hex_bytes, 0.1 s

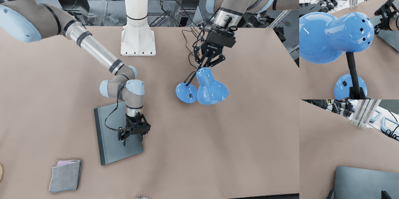R -54 677 67, -5 76 -65, -91 -30 -27, 87. L 247 440 355, -16 91 -39, -92 0 39, 13. Camera 704, 4 91 42, 100 -5 0

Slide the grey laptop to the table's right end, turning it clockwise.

81E8017D9800800800002800800800800800800FFF
